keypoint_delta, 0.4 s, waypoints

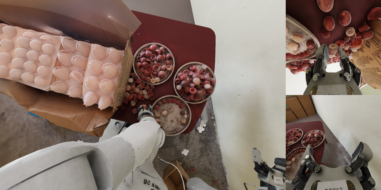R 501 407 -237, 28 29 91, 95 2 -30, 126. L 9 635 -98, -8 95 30, -93 -18 33, 29. Camera 704, 0 100 -4, 100 0 0

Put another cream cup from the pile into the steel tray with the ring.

L572496415541517460534496472
